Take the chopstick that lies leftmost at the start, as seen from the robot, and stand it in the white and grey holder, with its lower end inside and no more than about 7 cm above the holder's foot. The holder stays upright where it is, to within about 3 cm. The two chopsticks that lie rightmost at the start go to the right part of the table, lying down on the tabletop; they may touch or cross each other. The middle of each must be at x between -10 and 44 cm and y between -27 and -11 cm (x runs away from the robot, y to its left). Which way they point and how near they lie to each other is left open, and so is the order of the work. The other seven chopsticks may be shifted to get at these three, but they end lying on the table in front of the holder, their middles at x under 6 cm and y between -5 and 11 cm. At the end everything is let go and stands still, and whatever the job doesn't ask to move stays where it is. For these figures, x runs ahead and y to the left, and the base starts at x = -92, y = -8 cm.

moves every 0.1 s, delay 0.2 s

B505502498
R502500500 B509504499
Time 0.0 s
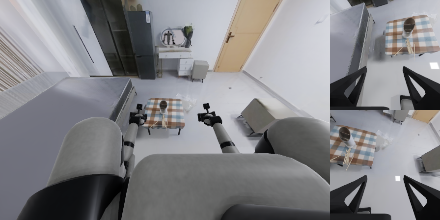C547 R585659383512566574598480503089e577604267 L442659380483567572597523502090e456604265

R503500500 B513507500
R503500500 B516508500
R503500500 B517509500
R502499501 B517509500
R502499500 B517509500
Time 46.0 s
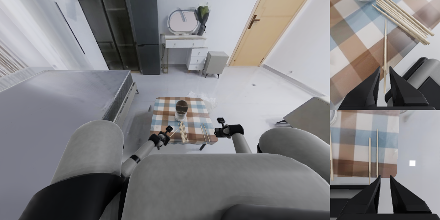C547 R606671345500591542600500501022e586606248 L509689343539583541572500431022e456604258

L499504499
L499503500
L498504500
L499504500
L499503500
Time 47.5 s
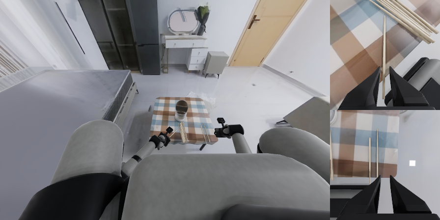C547 R606671345500591542600500501022e586606248 L509691343539582541572500431022e457604258

hold
L500501500500500500478
L500501500500500500478
L500501499500500500492
hold
hold
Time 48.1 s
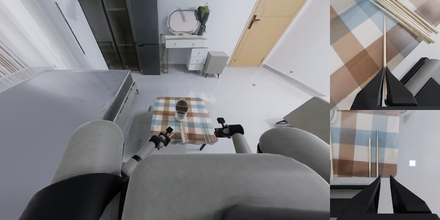C547 R606671345500591542600500501022e586606248 L509691343539582541572500431005e457604258

hold
L500496500
L500491500
L500480500
L498476496
L498465497
L499459495
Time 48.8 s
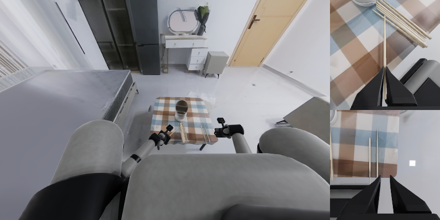C547 R606671345500591542600500501022e586606248 L510682345539582542572501431005e454603257

L500475496
L500496497
L499506495
L499506495
L500505496
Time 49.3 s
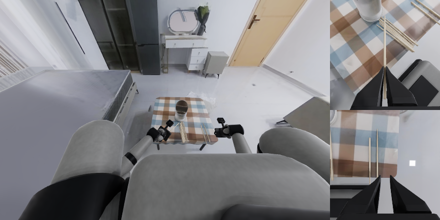C547 R606671345500591542600500501022e586606248 L509670345539581543572501431005e449601256

L500505496
L500504497
L500503498
L500503498
L500502499
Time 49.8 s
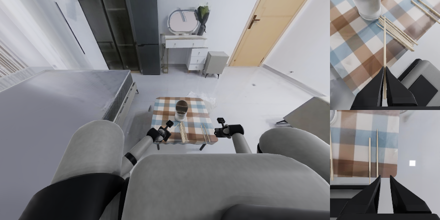C547 R606671345500591542600500501022e586606248 L509671344539582542572501431005e449601256

hold
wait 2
L500484501503506505497
L501468503505512509497
L501456513508515511496
L498455520509515512496
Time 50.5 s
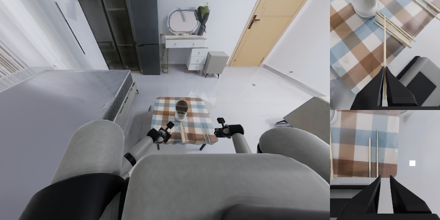C547 R606671345500591542600500501022e586606248 L511668340538584539566504425005e447598258

L500460518509515512497
L503463518508514512496
L504463522508514512497
L506461526509515511497
L506464528509515511497
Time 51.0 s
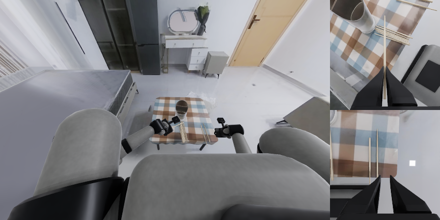C547 R606671345500591542600500501022e586606248 L512650347530587540542525413005e440586271

L505468528508514512497
L506471529508514512497
L510469530508514511497
L511471531508515511496
L513472532508515511496
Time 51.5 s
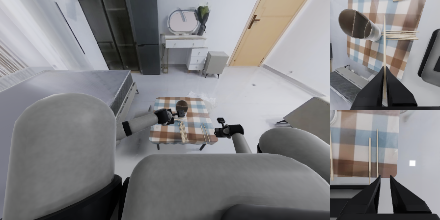C547 R606671345500591542600500501022e586606248 L514636358522588543512541410005e441571286

L513474532508515511497
L514475532508516511497
L514477531508516511496
L515478532508515511497
L515481531507515511496
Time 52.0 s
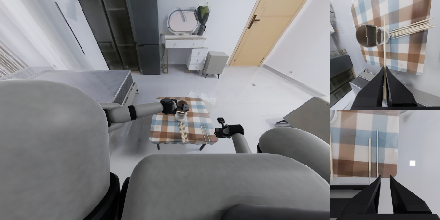C547 R606671345500591542600500501022e586606248 L519626372517586548479550416005e447558297

L516482530507515511497
L515484529507516512497
L515485528507516512497
L515486527507515512496
L515487526507515512497
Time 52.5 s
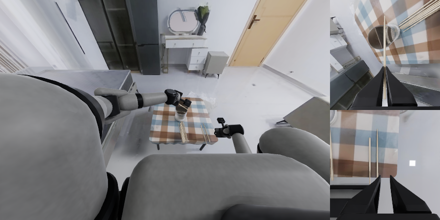C547 R606671345500591542600500501022e586606248 L525619387513584553448551431005e457550303

L515489525507515512496
L514489525507515512496
L513490523507515511497
L514489523507516510496
L513489522507515511496
